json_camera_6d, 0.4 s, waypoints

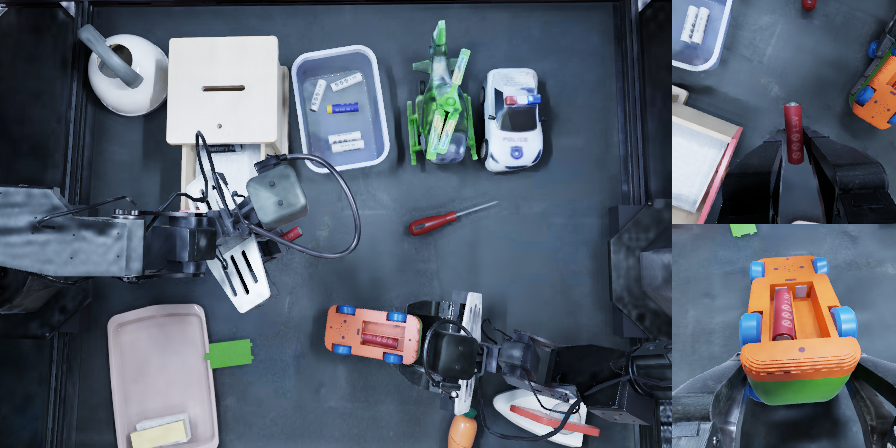R 85 156 688, -80 -7 59, 16 -98 10, 60. L -69 21 601, 47 1 88, 44 87 -24, 13. Camera 749, -4 -11 -99
{"right": {"position": [0.085, 0.156, 0.688], "rotation": [-0.574, -0.178, -0.799, 0.165, -0.981, 0.101], "gripper": 0.060}, "left": {"position": [-0.069, 0.021, 0.601], "rotation": [0.767, -0.499, -0.403, 0.438, 0.867, -0.237], "gripper": 0.013}}

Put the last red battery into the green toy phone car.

{"right": {"position": [0.085, 0.156, 0.688], "rotation": [-0.574, -0.178, -0.799, 0.165, -0.981, 0.101], "gripper": 0.019}, "left": {"position": [-0.005, 0.085, 0.602], "rotation": [0.825, -0.022, -0.565, -0.071, 0.987, -0.143], "gripper": 0.000}}
